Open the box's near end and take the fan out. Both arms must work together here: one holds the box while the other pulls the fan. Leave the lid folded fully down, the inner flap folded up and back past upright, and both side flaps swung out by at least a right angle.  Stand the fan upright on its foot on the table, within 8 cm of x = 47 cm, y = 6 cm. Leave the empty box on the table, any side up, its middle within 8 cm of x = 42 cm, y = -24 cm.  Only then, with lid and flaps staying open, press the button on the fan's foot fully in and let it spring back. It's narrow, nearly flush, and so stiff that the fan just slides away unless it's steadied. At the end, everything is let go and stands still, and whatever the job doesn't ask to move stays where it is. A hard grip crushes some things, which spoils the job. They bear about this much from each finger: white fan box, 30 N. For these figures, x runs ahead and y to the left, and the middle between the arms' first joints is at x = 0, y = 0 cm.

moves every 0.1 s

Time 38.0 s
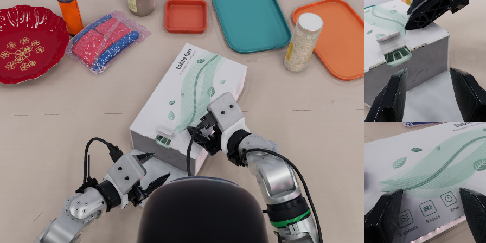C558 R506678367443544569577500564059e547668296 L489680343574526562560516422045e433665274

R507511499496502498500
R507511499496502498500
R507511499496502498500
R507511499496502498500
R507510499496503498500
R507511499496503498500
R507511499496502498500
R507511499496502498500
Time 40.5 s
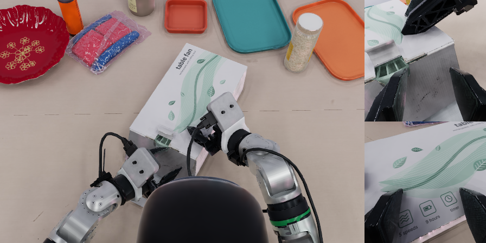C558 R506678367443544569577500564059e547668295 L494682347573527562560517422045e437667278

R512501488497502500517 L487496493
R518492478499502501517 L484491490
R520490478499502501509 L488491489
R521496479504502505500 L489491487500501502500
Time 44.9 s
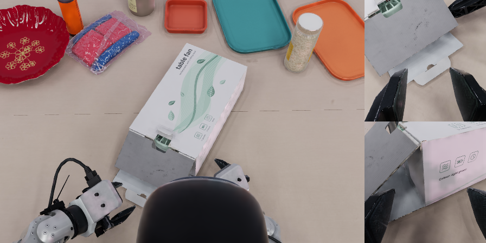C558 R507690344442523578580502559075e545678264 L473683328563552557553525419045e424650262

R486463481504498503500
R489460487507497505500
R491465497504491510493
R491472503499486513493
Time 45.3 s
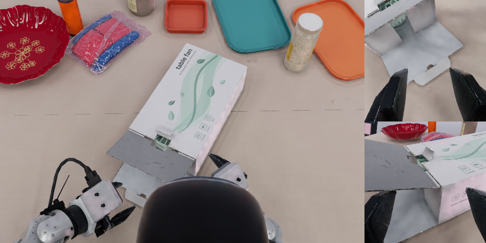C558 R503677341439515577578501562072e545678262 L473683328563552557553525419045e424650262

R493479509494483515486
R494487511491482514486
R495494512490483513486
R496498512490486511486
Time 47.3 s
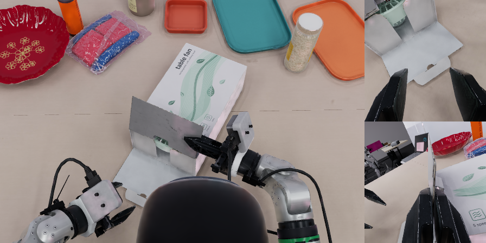C558 R499669351410501544542536584002e547674287 L473683328563552557553525419045e424650262

hold
hold
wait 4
R501499499500502501498 L506502504499503497536
R502499498500504501498 L512505508498506494536
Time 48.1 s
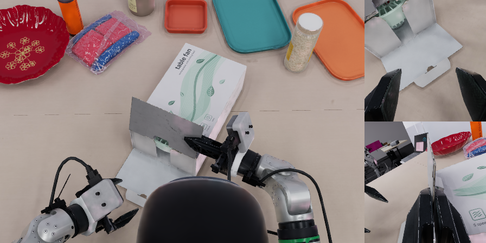C558 R499669351410502544542536583002e547674287 L474683328564552557552525418058e424650262

R504499498500509501498 L515508511497507492523
R507500498500512500498 L515510510496507491505
R509499497501515500498 L515511509496507491500
R510499497501517499498 L516510510496507491500
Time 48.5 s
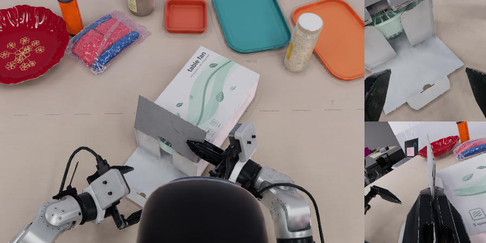C558 R501669349417501556553537577002e545676280 L480685333575545548546517413080e426656270

R510499497501518499498 L516510510496507491500
R510500498501519498498 L516510510497507491500
R510499498501519498498 L515510510497507491500
R509499498501519498498 L515509511497508491500
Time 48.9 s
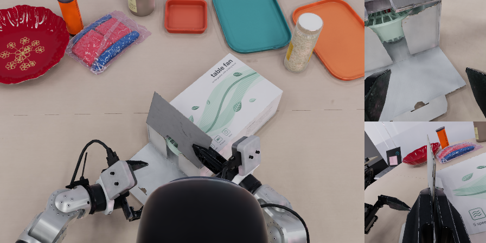C558 R503669347429501570565537566002e541679272 L486687336583538541541509409080e430661275

R507499498501518498498 L514508510497508492500
R506500498502516498498 L512508509498506494500
R505500499502513498498 L510506507498505495500
R504500499501508498498 L507503505499503497500
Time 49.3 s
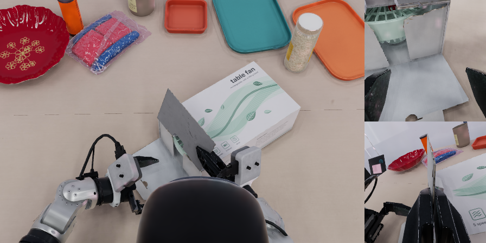C558 R505668346443501582577536553002e537679265 L490690339589532533534502406080e435665282

R502500500501504499498 L506502504499503497500
L507502504500503497500
L509501506500504496500
L508501506500504496500
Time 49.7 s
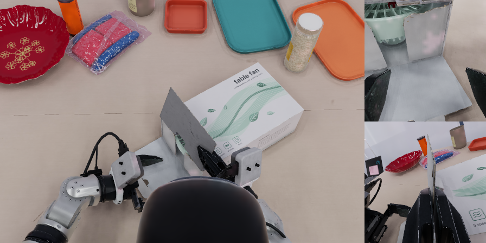C558 R506668346445501583578535552002e536679265 L492691341591529529530500405080e437666284

L508502506500504496500
L506501504500502498500
L504500502
L503498501
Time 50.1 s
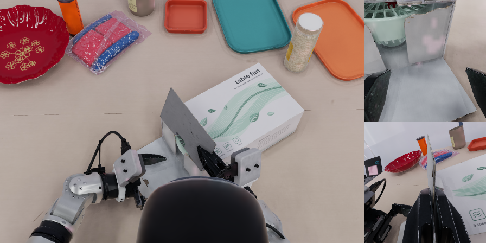C558 R505668346445501584578535551002e536679264 L493692341592527527529499404080e439666286

L503498501
L503498501
L503498501
L503498501
L502498501
hold
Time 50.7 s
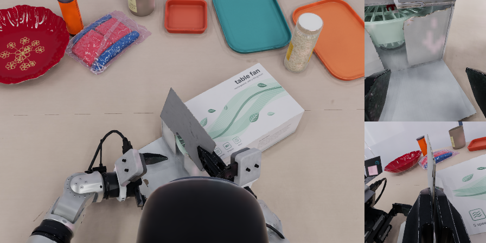C558 R505668346445501584579535551002e536679264 L494691341593527527528499404080e440666286

hold
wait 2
L511502505
L521503509
L526506511499498500500
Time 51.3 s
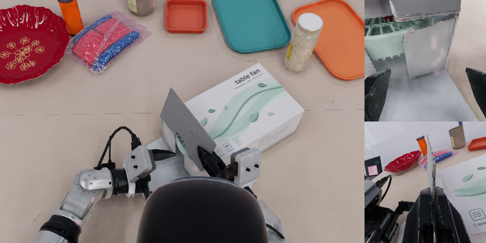C558 R505668346445501584579535551002e536679264 L499690344593525527527500404080e442667288

L524509510498497501500
L518508500
L512506490
L503501482
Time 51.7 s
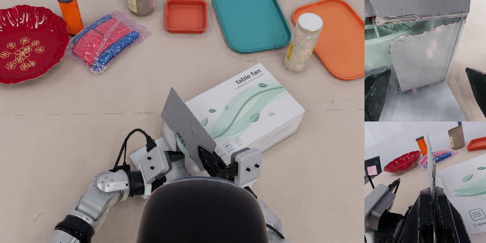C558 R506669346446501584579535551002e536679264 L505693344592526529530499405080e445669289

L496499478
L493497473
L496495468
L503493463500505498500
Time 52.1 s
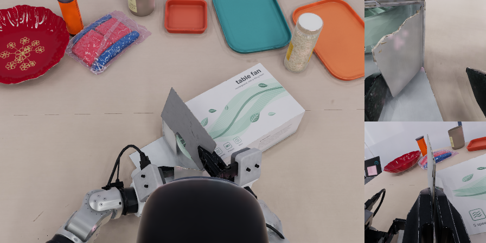C558 R506669346446501584579535551002e536679264 L502692333592528529530499405081e440669280

L507493463501507498500
L512496468500507499500
L517497472500507500500
L523499480500505500500
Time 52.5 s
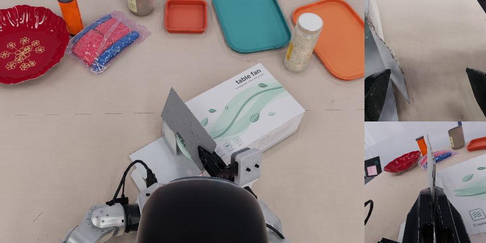C558 R506669346446501584579535551002e536679264 L505690324594526522523499403081e438668276

L527502485
L506502498499499500500
L483501509499497500500
L466500517499495500500
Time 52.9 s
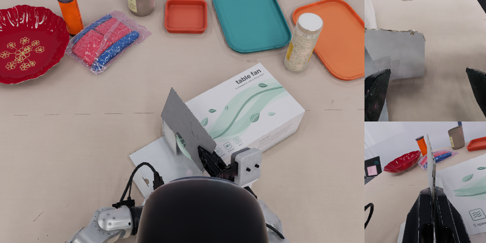C558 R506669346446501584579535551002e536679264 L507691324594527522523500403081e439669276

L475500512499496499500
L475500514499495499500
L471500517499493499500
L467501520499492499500
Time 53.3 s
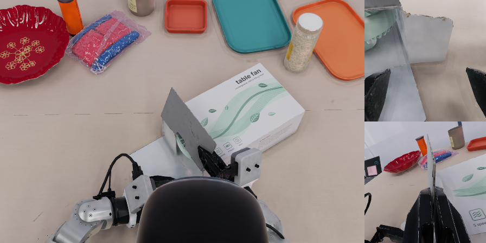C558 R506669346446501584579535551002e536679264 L498690330592527528529500404081e436667276

L470500526499487499500
L472500532499482499500
L480500525499485499500
L483501527499484499500
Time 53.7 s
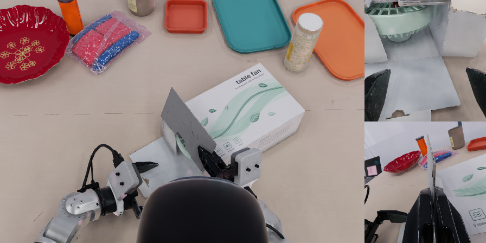C558 R506669346446501584579535551002e536679264 L490690339586527543544500410081e436667277

L484502532499481499500
L487503539499477499500
L490505541499476500500
L497507537499480501500
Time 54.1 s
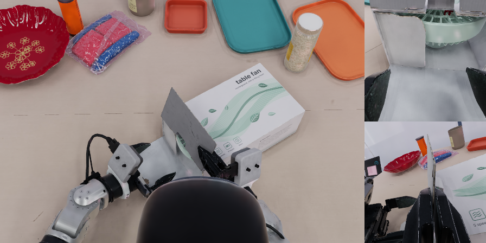C558 R506669346446501584579535551002e536679264 L488690353573525563565499424081e441669281

L501509533498484501500
L509510527498491501500
L516511522498496502500
L507510517
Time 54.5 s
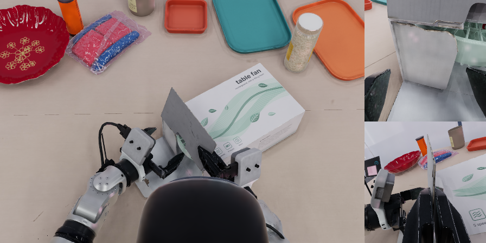C558 R506669346446501584579535551002e536679264 L492691363566526571573499432081e447670287

L496508515
L484503508
L478501502
L472498502
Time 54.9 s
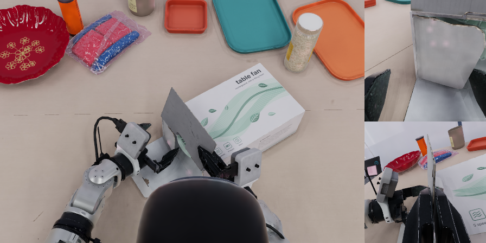C558 R506669346446501584579535551002e536679264 L488693365567527569572500431081e447669290

L467497505
L462496513500495499500
L459495520501491499500
L471496522501492499500
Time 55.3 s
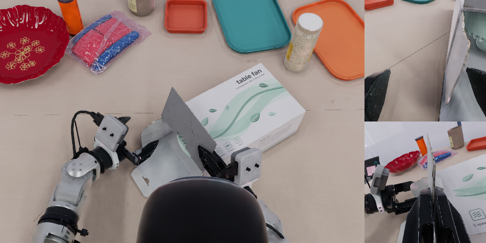C558 R506669346446501584579535550002e536679265 L477691370563527573576500435081e445666293

L477498524500493499500
L487499527500495499500
L495503528
L501503510495500494493
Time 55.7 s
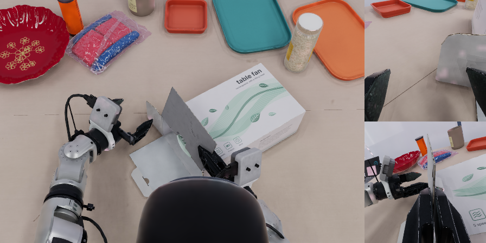C558 R506669346446501584579535550002e536679265 L474689380560525576579498439080e449663301

L503504490490501488493
L508497479489502482486
L511488482490502479486
L511486482490502479486
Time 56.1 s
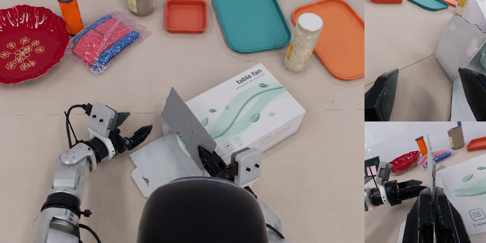C558 R506669346446501584579535550002e536679264 L477690374566524572575474439062e447665297

L510487482490502479486
L510488481490502480489
L510488481490502479494
L510489481490502479500
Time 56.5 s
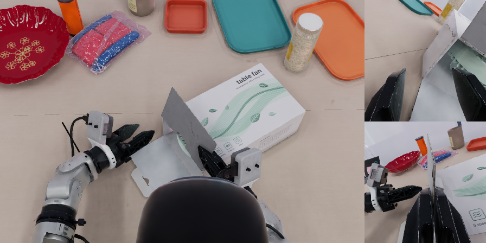C558 R506669346446501584579535550002e536679264 L480687367572517567565449443049e445668292

L510490482490502479500
L512492484489503480500
L513493485488504480500
L513495486487504481500
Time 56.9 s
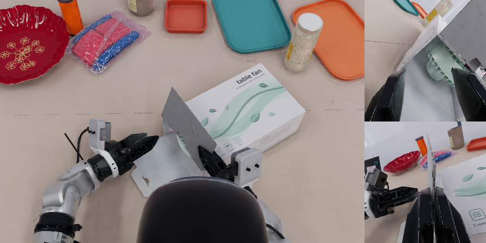C558 R506669346446501584579535550002e536679264 L484685361577510563550429450049e445669289

L513497485487505481500
L513498486487505481500
L512499486486505480500
L511501487486504481500
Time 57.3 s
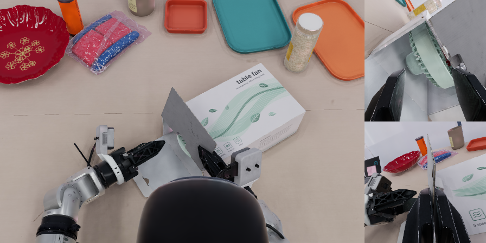C558 R506669346446501584579535550002e536679264 L488684356582503557531413461049e447670288

L509500488488504483500
L508500490491503486500
L507501493492502489500
L507501495493502491500
